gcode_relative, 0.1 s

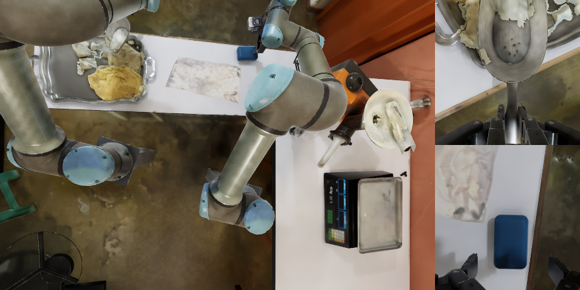R 745 -124 139, 0 1 -100, 91 41 0, 87. L 642 454 146, -1 0 -100, 13 99 0, 19. Camera 137 41 1051, 7 -16 -98, 32 -93 18

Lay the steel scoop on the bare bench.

T1 G91 G1 X0.0 Y0.0 Z0.0 A0.0 B0.0 C0.0 S87.6
T2 G91 G1 X0.1 Y-0.1 Z6.1 A0.0 B0.0 C0.0 S9.7
